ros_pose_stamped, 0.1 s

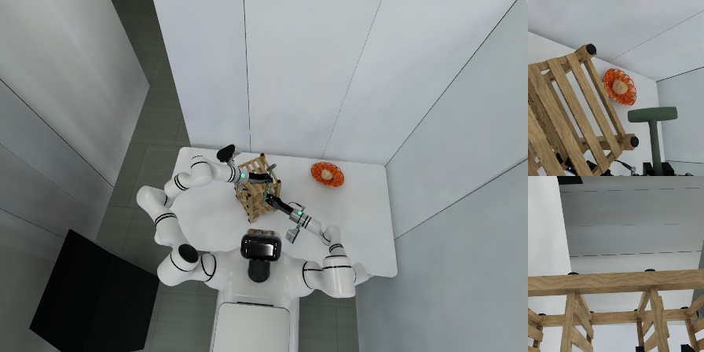R 366 -8 220, 48 88 1, 0 -1 100, 39. L 362 -14 397, 27 -67 -69, -4 -73 69, 12. Camera -153 -9 1412, 47 1 -88, 6 -100 2
right_pose: {position: {x: 0.3665, y: -0.0080, z: 0.2205}, orientation: {x: 0.175, y: 0.683, z: 0.688, w: 0.174}}
right_gripper: {position: 0.0393}
left_pose: {position: {x: 0.3621, y: -0.0138, z: 0.3969}, orientation: {x: 0.919, y: 0.030, z: 0.135, w: 0.368}}
left_gripper: {position: 0.0119}

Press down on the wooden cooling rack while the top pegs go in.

right_pose: {position: {x: 0.3653, y: -0.0107, z: 0.2200}, orientation: {x: 0.175, y: 0.683, z: 0.687, w: 0.175}}
right_gripper: {position: 0.0399}
left_pose: {position: {x: 0.3731, y: -0.0055, z: 0.3976}, orientation: {x: 0.942, y: 0.034, z: 0.151, w: 0.297}}
left_gripper: {position: 0.0000}
